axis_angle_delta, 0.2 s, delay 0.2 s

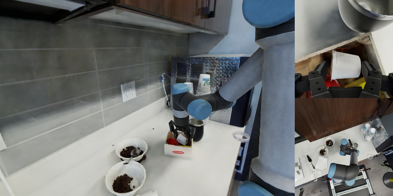R 436 -98 50, 2 -17 -98, -99 -11 0, 56. Camera 106 484 498, 67 -67 -32, -72 -69 -4

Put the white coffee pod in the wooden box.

position: -0.1 -0.1 2.5; rotation: -0.10 -0.42 -0.90 0.1; gripper: 5.6
